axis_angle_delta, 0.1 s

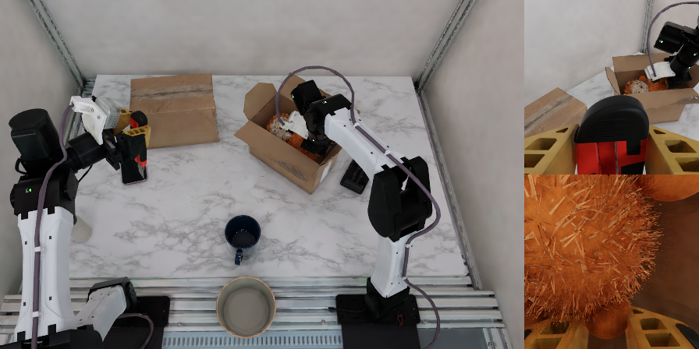R 412 -185 134, 34 -21 -92, 78 -48 40, 22. L 293 226 376, 67 -72 -17, -73 -68 0, 39. Camera -157 6 973, 49 -3 -87, -1 -100 3

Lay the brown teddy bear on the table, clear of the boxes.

right position: 0.2 0.3 0.4; rotation: 0.35 -0.91 -0.22 1.1; gripper: 0.0
left position: 0.0 0.0 0.0; rotation: -0.10 0.94 0.32 0.1; gripper: 0.0
